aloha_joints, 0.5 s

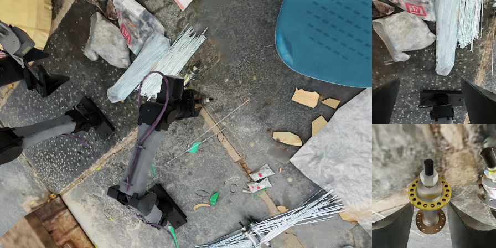R joints 35 140 118 -68 0 -113, 415 -2 20, -1 -1 -100, 54 84 -1, 46. L joints 12 85 110 -88 4 9, 269 299 321, 46 2 -89, 3 -100 0, 87. Camera 654 -82 758, -41 6 -91, 69 -64 -35
[0.208, 1.487, 1.928, -1.539, 0.077, 0.157, 1.00, 0.604, 2.450, 2.057, -1.194, 0.002, -1.964, 0.53]

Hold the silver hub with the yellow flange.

[0.200, 1.451, 1.878, -1.500, 0.071, 0.148, 0.96, 0.604, 2.448, 2.068, -1.205, 0.002, -1.960, 0.00]
